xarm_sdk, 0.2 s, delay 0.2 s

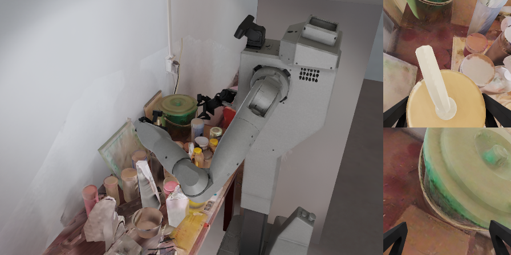R 439 -235 187, 78 2 -63, 32 -87 37, 90. L 502 154 263, 3 -71 -70, -100 -4 0, 75. Camera -231 1540 1373, 31 -77 -56, -93 -37 0
right.set_servo_cartesian([438.9, -235.4, 186.7, 149.4, -43.3, 42.4])
right.set_gripper_position(846)
left.set_servo_cartesian([501.6, 153.6, 263.3, 179.6, -45.5, -87.2])
left.set_gripper_position(707)

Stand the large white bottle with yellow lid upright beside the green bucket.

right.set_gripper_position(844)
left.set_servo_cartesian([507.5, 149.7, 270.3, 179.7, -45.6, -86.1])
left.set_gripper_position(557)
